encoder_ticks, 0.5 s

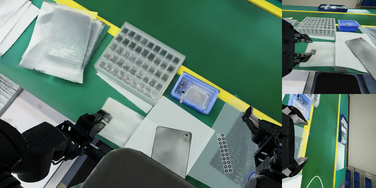R joints 12 -9 1 -123 -6 54 5, 458 -218 150, 80 14 -59, 17 -99 -1, 107. L joints 32 57 -51 -135 -43 58 -6, 174 215 56, 58 -11 -81, -81 -4 -58, 39. Camera 148 44 899, 20 13 -97, 54 -84 0
2190,1946,2061,650,1976,2665,2105,107,2413,2700,1464,509,1559,2709,1983,39

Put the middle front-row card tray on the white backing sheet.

2190,1946,2061,650,1976,2665,2105,107,2152,2746,1638,578,1856,2508,1594,80
